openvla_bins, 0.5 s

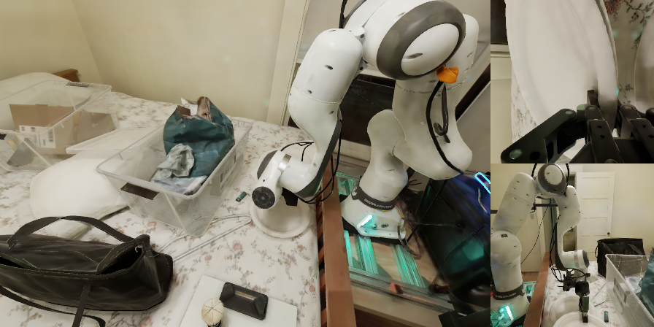R 142 68 888, 27 -9 96, -12 99 12, 14. Camera 692, 7 -77 -64

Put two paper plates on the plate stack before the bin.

118 157 93 128 118 136 0
